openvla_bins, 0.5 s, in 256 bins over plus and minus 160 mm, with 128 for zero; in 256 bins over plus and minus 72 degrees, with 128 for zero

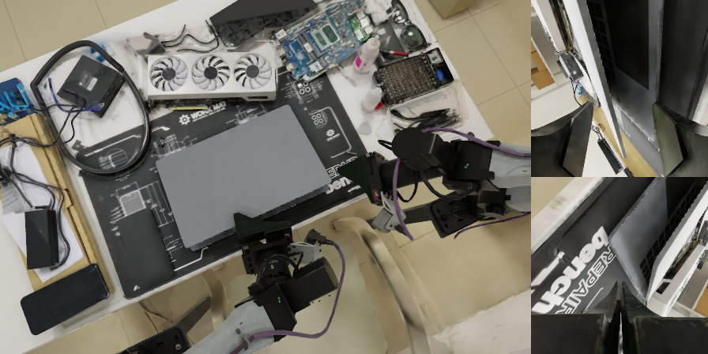R 168 -10 778, -75 28 59, -65 -19 -73, 0. L -45 104 744, -22 -65 73, 11 72 68, 62. Camera 812, 0 -19 -98

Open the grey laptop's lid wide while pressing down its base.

128 128 128 128 128 128 0 126 124 129 128 128 128 177
